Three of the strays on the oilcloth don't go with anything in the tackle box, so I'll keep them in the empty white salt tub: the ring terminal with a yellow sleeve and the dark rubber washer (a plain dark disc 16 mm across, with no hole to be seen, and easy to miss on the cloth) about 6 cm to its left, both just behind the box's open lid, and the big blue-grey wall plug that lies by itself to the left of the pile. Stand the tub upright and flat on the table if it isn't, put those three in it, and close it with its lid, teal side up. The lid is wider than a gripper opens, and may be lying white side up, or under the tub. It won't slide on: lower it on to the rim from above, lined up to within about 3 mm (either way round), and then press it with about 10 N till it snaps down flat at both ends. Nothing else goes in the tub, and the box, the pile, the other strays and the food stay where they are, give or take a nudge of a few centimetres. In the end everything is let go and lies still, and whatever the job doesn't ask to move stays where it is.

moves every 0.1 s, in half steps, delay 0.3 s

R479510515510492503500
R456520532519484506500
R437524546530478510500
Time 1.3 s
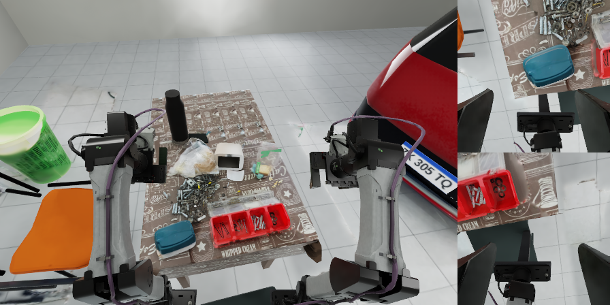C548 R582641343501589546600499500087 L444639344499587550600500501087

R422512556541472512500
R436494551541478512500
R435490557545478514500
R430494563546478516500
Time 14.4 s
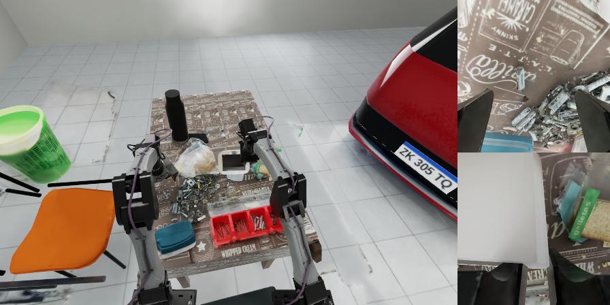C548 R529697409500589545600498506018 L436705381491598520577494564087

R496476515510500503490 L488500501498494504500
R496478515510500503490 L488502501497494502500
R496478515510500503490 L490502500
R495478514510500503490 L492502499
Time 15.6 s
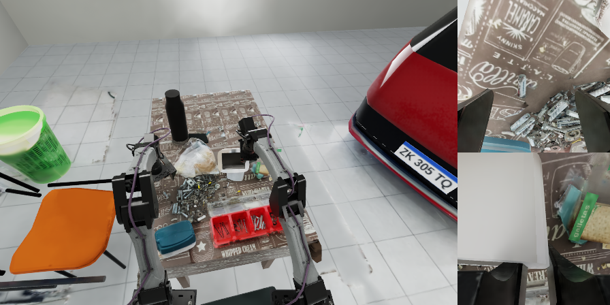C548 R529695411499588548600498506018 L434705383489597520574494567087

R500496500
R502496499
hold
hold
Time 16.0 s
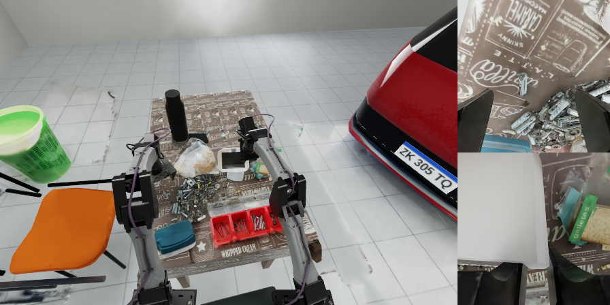C548 R529695411498588548600498506018 L434705382489597520574495567087

hold
R500502490494494499490
R503504483490488500490
R502508479487488499490
R502518476484490502490
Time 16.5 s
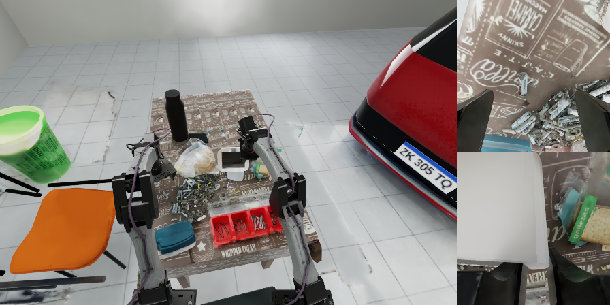C548 R529694411498588548600498506018 L434705382489597519574495567087

R504532475482494499490
R504542475482496499490
R506546478482498499490
R505554479482498499490
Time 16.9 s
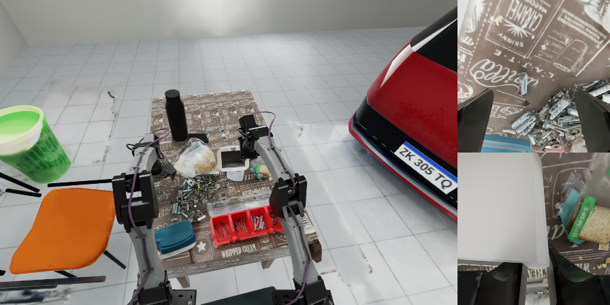C548 R528691410495588548599499511018 L434705382489597519574495567087

R505552479483498497490
R505552479483498497490
R505552479483500497514
R505552479483500497505
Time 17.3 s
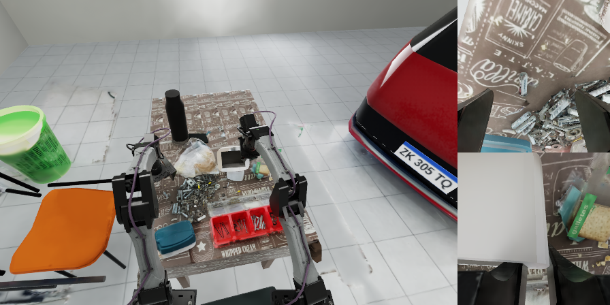C548 R528691410495588547599499512018 L434705382489597519574495567087

R506550481484500499500
R508554477482500496500
R504552475482500496500
R502540479486500498500
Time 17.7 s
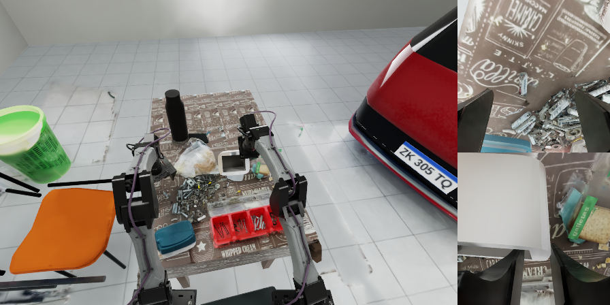C548 R529691411494588548599500512023 L434705382489597519574495567087

R500538480486500498500
R500532483488500497507
R499518491493500497507
R500516493493500497500
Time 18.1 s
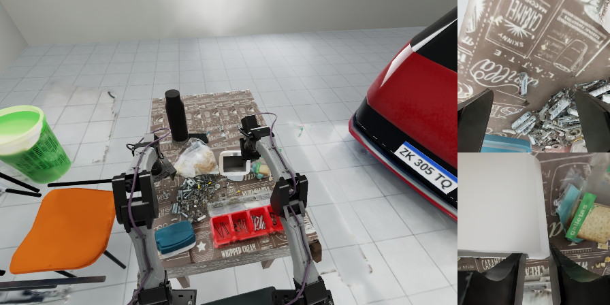C548 R530695409495590544599500512023 L434705382489597519574495567087

R499516496
R498514497
R499514498
R499512506502504499500 L501510494497504500478
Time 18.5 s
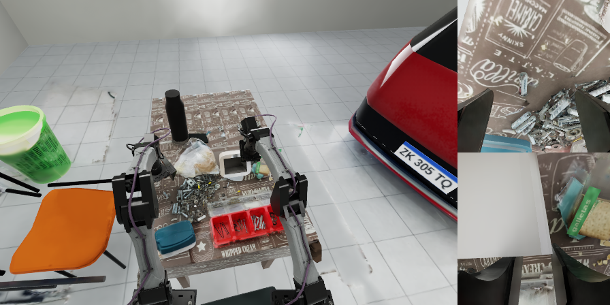C548 R530695408495590542599500512029 L434705382489597519574495567087

R498510514506508498500 L501520487496506501478
R498508524510508500500 L500532483493508500466
R497508530513508501500 L500540480492510499479
R497510537516506501500 L501548477489508498481
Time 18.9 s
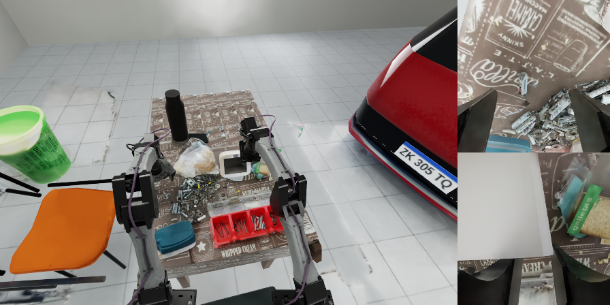C548 R530696407495591541599500511029 L434705382489598519574495567065

R498512541517506500500 L501552477488506497493
R496510545519504499500 L501550482488504497490
R500510547519504499500 L501546484490502497494
R499510550519502499500 L501536487493502497495
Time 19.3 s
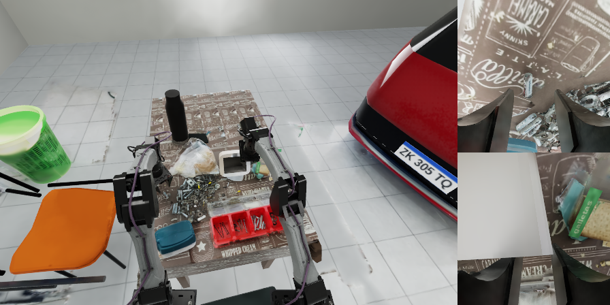C548 R529696409496590544600500509030 L434710379490599514576498565039

R498508551519502499500 L500528490
R499504553520502500500 L499520491
R498492556523502501500 L500518493
R501484556526502501500 L500516493
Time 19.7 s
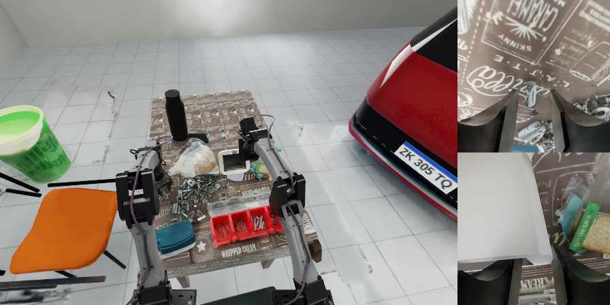C548 R529699413496588548600500508030 L434714378491599510576500565033

R502480558527502500500 L500516493
R503480552524502500500 L499516491
R505486548522502499500 L499516491497502500467
R507490544519500499500 L500512493497502500467
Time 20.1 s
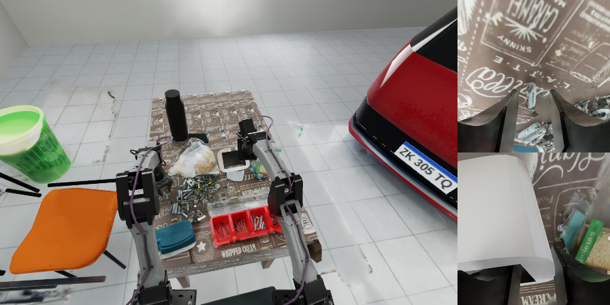C548 R528700418496585553600500508030 L434714378491599510576500565033

R507488544520500498500 L499506498499502498484
R508482539519500499500 L500506497499500498490
R510478537519500499505 L499506496499500498490
R512482533518500497505 L499506496497500500490
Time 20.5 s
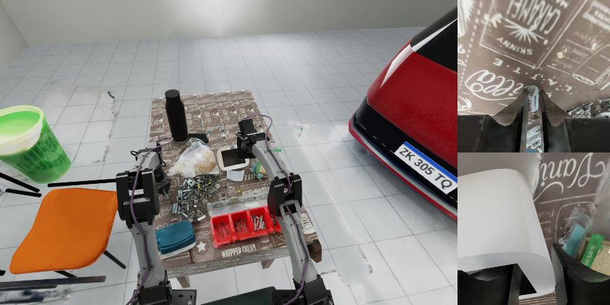C548 R527701421495582557600501508030 L434716378491599510577500564011

R513486528515500497500 L499506496
R515490524512500496500 L501504494
R519492513506500495500 L499504496
R521498505503502493500 L499504498
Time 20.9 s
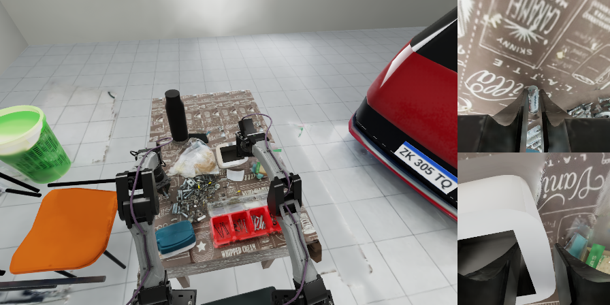C548 R526699425494578562600502508034 L434716378492599510577500564011

R522502499499500491500 L499504498
R522502496499500491500 L499504498
R519502496499500491500 L499504498
R518504494497500492500 L499504498
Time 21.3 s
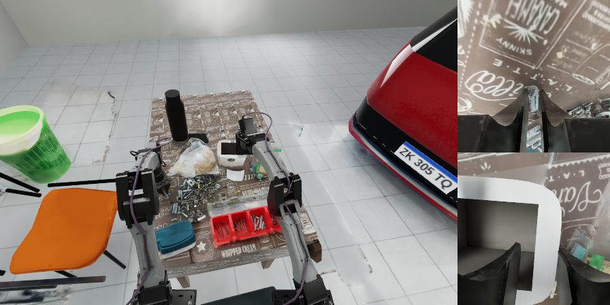C548 R526698427493576565600503507035 L434716378492599510577500564011

R516502491497500492500 L499504498
R513504491495500494500 L499504498
R510502490496500495500 L499504498
R506498491
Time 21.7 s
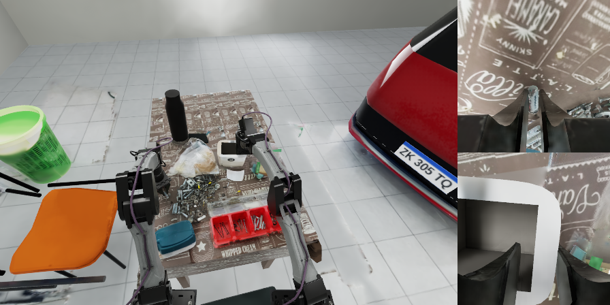C548 R526698428494575566600501508035 L434716378492599510577500564011

R506498491
R504496495
R500492497 L499504498
R500492497
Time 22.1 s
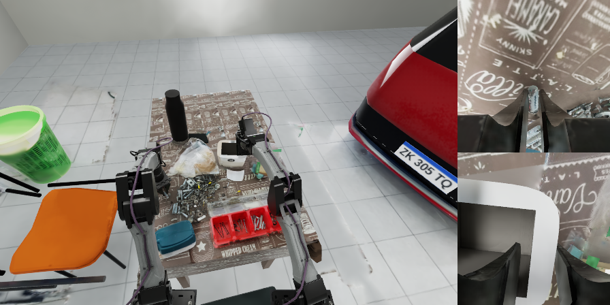C548 R527699427495576565600499508035 L434716378492599510577500564011

R500492497
R500494497
R500492497
R500492500
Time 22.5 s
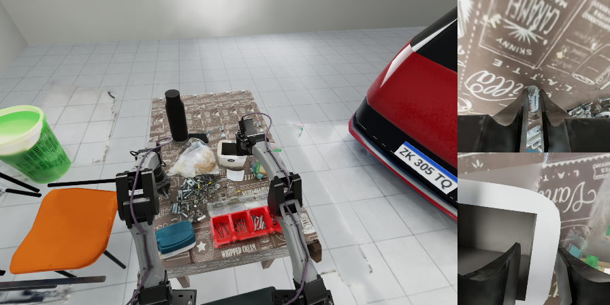C548 R527699427496576565600499508035 L434716378492599510577500564011

R498492501
R498492504
R496492505
R496492505
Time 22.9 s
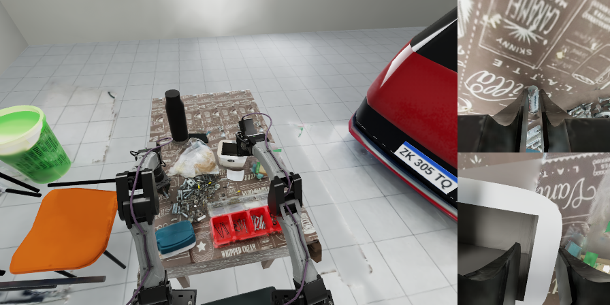C548 R527699426496577564600498508035 L434716378492599510577500564011

R494494505
R494494505
R500494503504512502500
R505492504504524502500
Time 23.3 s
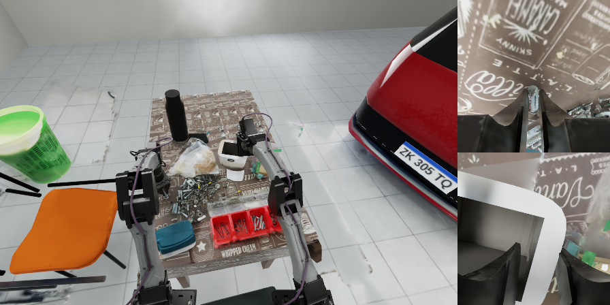C548 R528699426496577564600498508035 L434716378492599510577500564011

R511492505506534501500
R514492505508538501500
R507490507508534501500
R500488510510528500500
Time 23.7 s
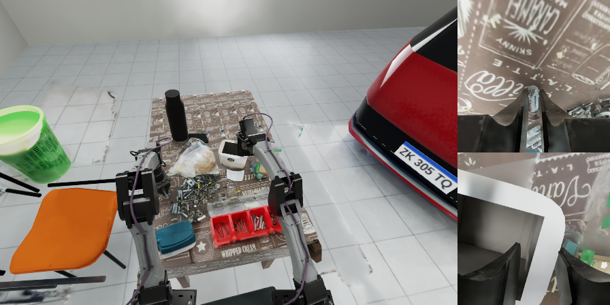C548 R530699426501577564600498501035 L434716378492599510577500564011

R494486512511520502500
R491488514510512503500
R490490517510508503466
R489490518510506503466
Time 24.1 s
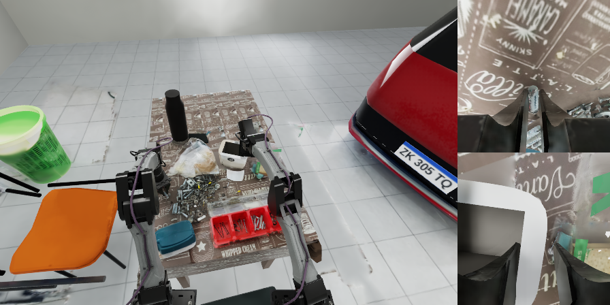C548 R532699425510577563599497488035 L434716378492599510577500564011

R494490519510506503481
R496498518507502500483
R494498519510502500483
R494498519510502500483
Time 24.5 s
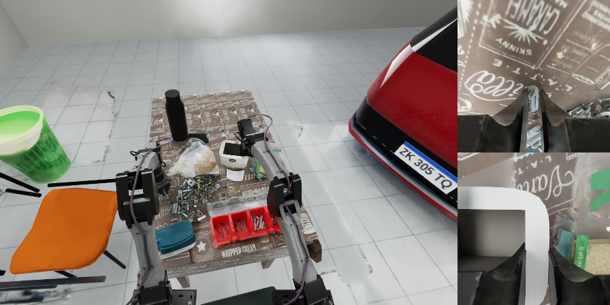C548 R531698425511577563599498485019 L434716378492599510577500564011

R496498518510502500490
R496498518508502501490
R496490518508500501490
R496484515510500503490
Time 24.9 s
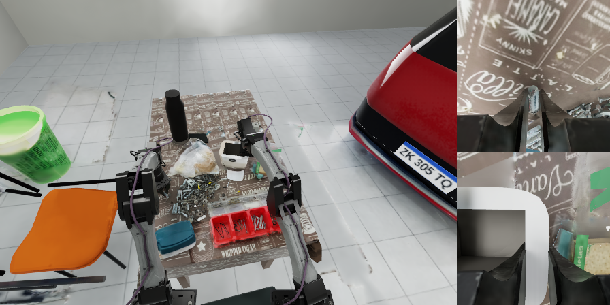C548 R531698425512577563599497485019 L434716378492599510577500564011

R497478512508500504490
R497476510508500504490
R494476505507488503490
R488476501507478503490
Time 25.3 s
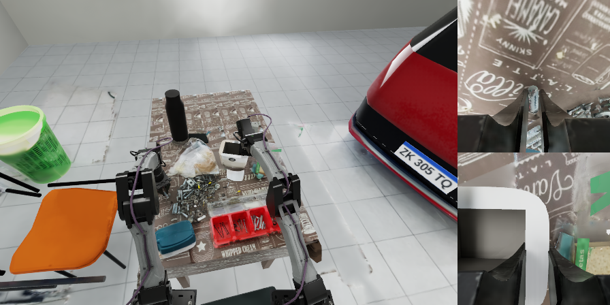C548 R531698426512575565599497484018 L434716378492599510577500564011

R488476497505470504490
R487476489501466502490
R487480485498468501490
R486482481496470501490
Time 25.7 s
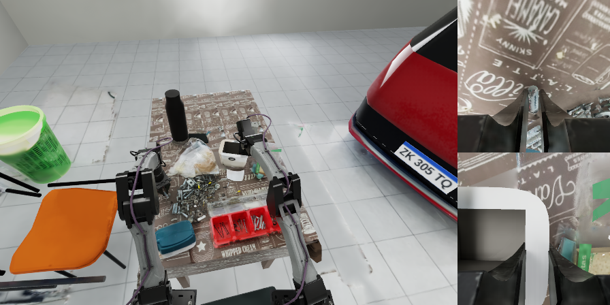C548 R531698428510573568599498487019 L434716378492599510577500564011

R488488477493476500490
R488496474490478500490
R492498471488482501490
R492502471488482501490
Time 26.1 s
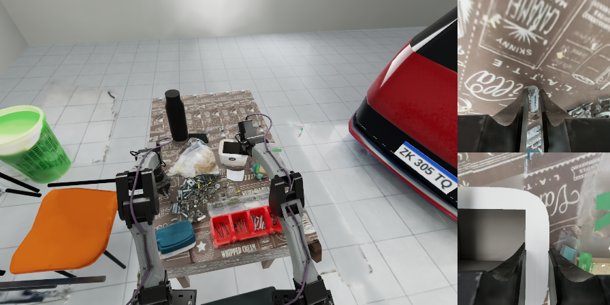C548 R530698429506571571600498494019 L434716378492599510577500564011

R493504470487484502490
R492504469487484499490
R490504470487484499490
R492502469487484499514
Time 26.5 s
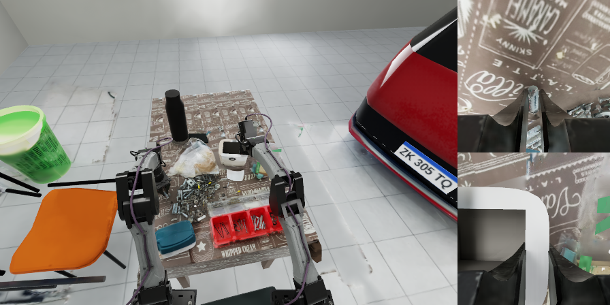C548 R530698429504570571600499495019 L434716378492599510577500564011

R492502469486484501507
R490500470486484501517
R492498469487488502509
R495498469487492502507
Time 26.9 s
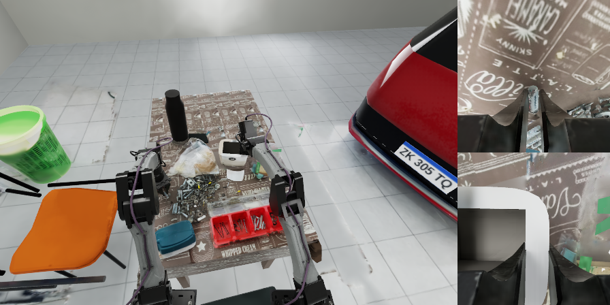C548 R530698429504570571600498496028 L434716378492599510577500564011

R496500471488494501500
R497500472488494501500
R497500472488494501500
R498500474488494501500
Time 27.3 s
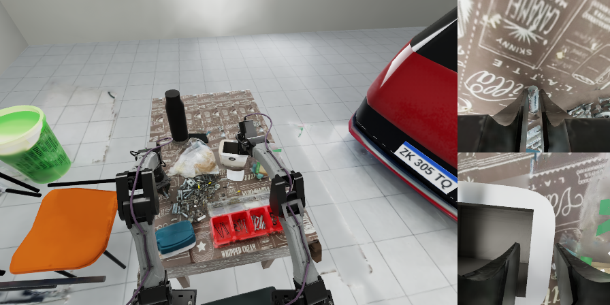C548 R529698429502571571600498499036 L434716378492599510577500564011

R500500476488496501500
R500502480491498501500
R502502486493500500500
R503504493
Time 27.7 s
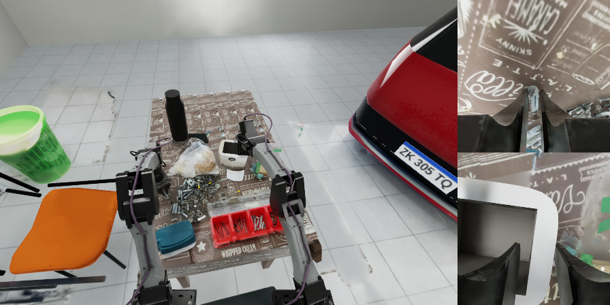C548 R529698427500572569600498501036 L434716378492599510577500564011

R503504498
hold
hold
hold
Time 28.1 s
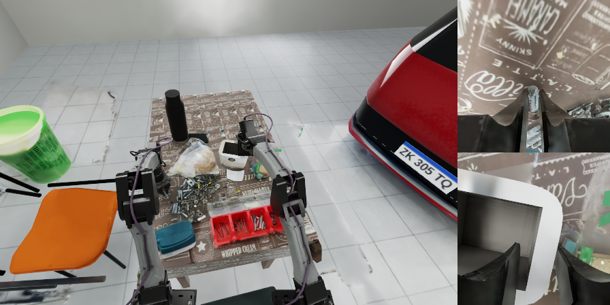C548 R529697426499574568600499502036 L434716378492599510577500564011

R501502504
R501504504
R500506507
R500506507
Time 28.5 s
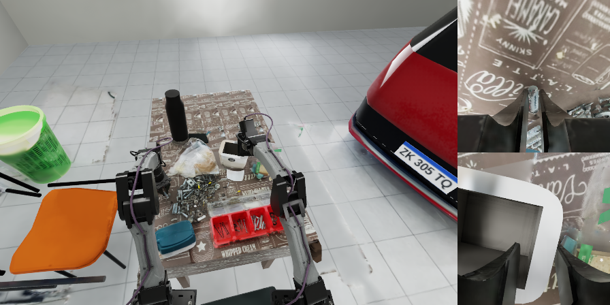C548 R529697425500575566600498502036 L434716378492599510577500564011

R500506507
R501484502507500503500 L499476506507500503490
R502462496511500505500 L497450512515500504490
R503444488514502505508 L505422521524504505490
R508424480515504507508 L512396531532510506490
R506424481511516515500 L531374542540520511490
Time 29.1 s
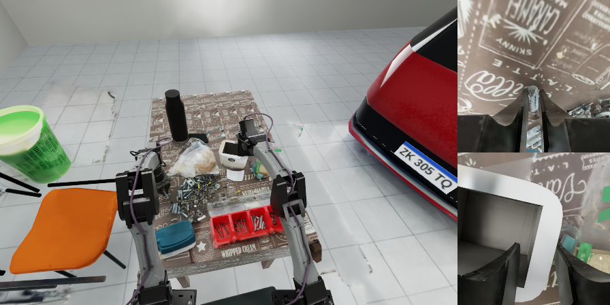C548 R529697425500575567600499502036 L434716378492599510577500564011

R505428486508526521500 L544358554548528512490
R503444493505526521500 L546370550544528510490
R508452487501532522500 L552374551544532510490
R511446485500536524500 L551380550544532510490
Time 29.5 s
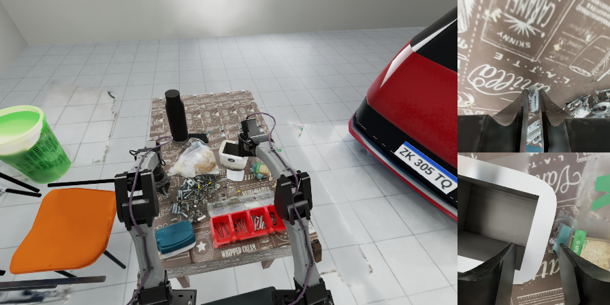C548 R530692421500574567600502498044 L436710379491598517580497560011

R513442491504532519500 L543390543540528508490
R516440488502536520495 L551378547545532507490
R518436484502540520495 L556368553547534508490
R517438485503536518500 L550376548546530506490
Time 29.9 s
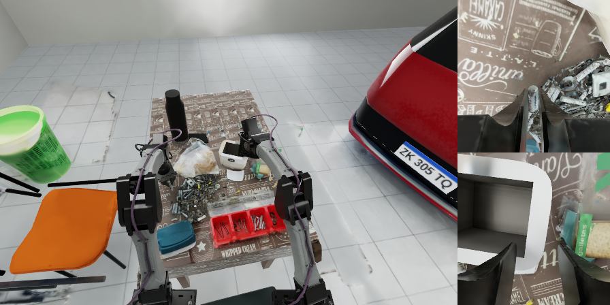C548 R530692417501579562598510485044 L443702384491595529588494547011

R521440485503540518500 L560372553549534506490
R525438484504544519500 L566368556552536507490
R525438490506538515500 L557380548547530503490
R527438490508540514495 L566384553546528501490
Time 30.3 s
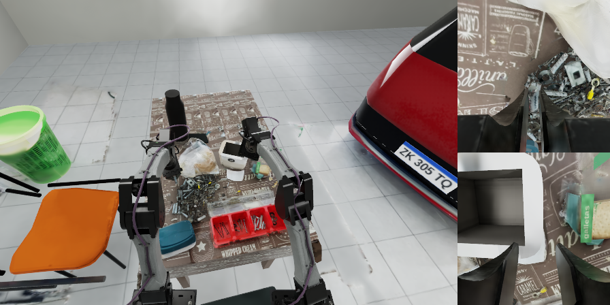C548 R530691413503582557594516471039 L449696388492591540594493534011

R527442490506542515495 L573386560546528501490
R527444493508538514500 L573388560544524500490
R529446492507538513500 L583390570544524500490
R529448492507540513500 L585396579546520499490
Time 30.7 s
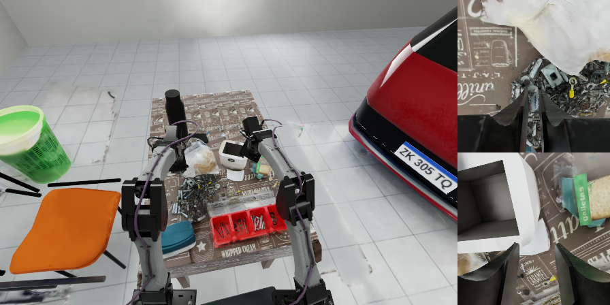C548 R531690410506585553587521455035 L456691393495587548597493521011

R529450489507540513500 L590406586546520499490
R525450494509532509500 L569424568536516499490
R526452496509532509500 L568434567534514500490
R529458492507536507500 L570430573536512499490
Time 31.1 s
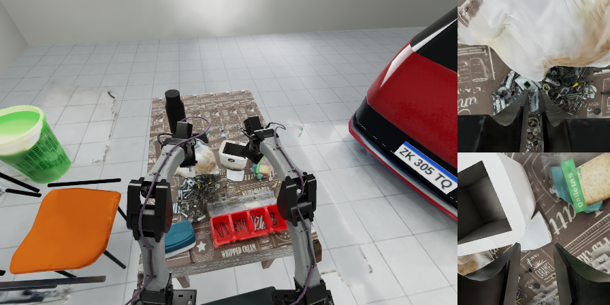C548 R532689408509587548577524442035 L468686400501582558599492510011

R531464488506538508500 L583424583540514501490
R529466489506532505500 L573420570539512499490
R532470486504532505494 L572420569539512499490
R534474485502536506494 L572418572539512499490
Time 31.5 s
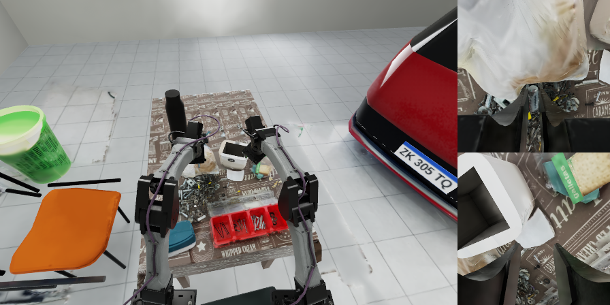C548 R533687406511588547568528432035 L477688406504579561600493503011

R534478483500538507500 L581418584540514498490
R531476485502532503500 L572420569536512499490
R531478482502534503500 L576422564536512499490
R533478481502538503500 L578418567538512497490
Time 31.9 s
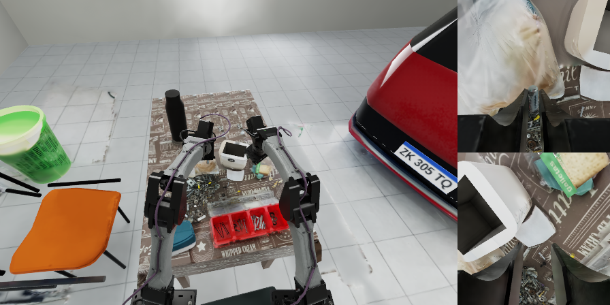C548 R535687405513589543557529423029 L486689413507575566600494497011

R534480478502540503500 L582414576539514496490
R538482477502542503500 L586416574539514496490
R538482477502542503500 L579418564535514497490
R539482479502540503500 L576424554532514496490
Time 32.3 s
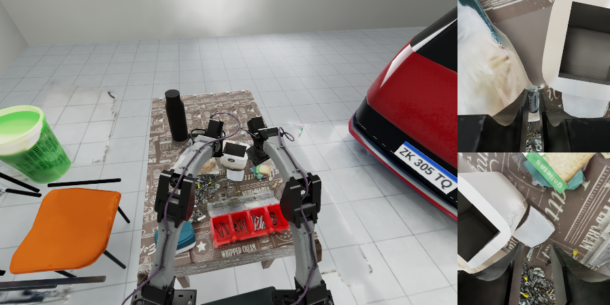C548 R536687403515590540545529416029 L496690421510571570599495490011

R534480485504532502500 L567430538528512494490
R532480486504528499494 L564436527524512495490
R529478489504524499494 L563436526523512494490
R529480489503522498500 L564438527521512492490
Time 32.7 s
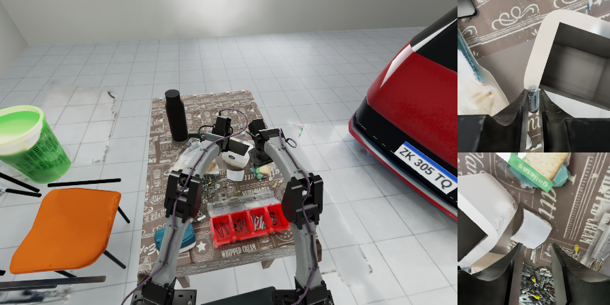C548 R538688400518592535531529409029 L501688428511565575599499487011

R528480487505518496500 L563442519519512491490
R529480489505518496500 L559444514517512493490
R527478490505514496500 L559446509517512493490
R526476496506512495500 L560448508514514492490
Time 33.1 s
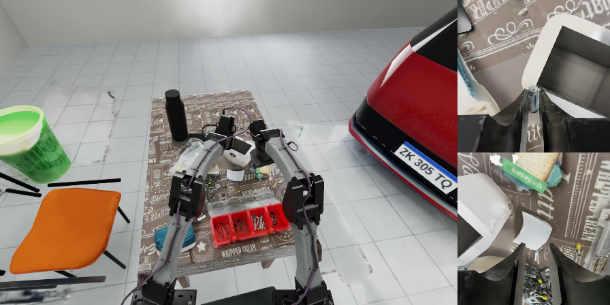C548 R539688399519592533523529407023 L504687432511562578599500486011

R525476494505508494500 L561448510514514492490
R525476494505508494500 L559448507514512492490
R525476494505508494500 L555450497511512492490
R521478495505506496500 L551452492510512490490
